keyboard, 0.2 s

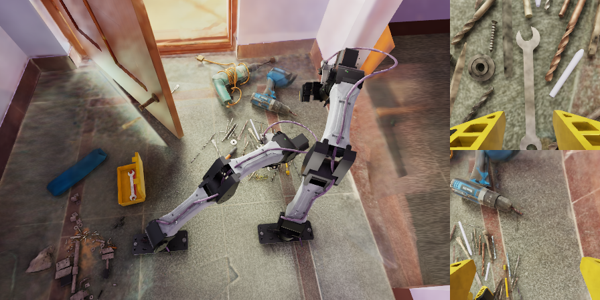R 334 702 589, 2 87 49, 100 1 -7, 94. L 169 930 453, -14 91 38, 95 1 32, 41. Camera 964, -1 88 47, 100 1 0

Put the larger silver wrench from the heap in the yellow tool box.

L> f7
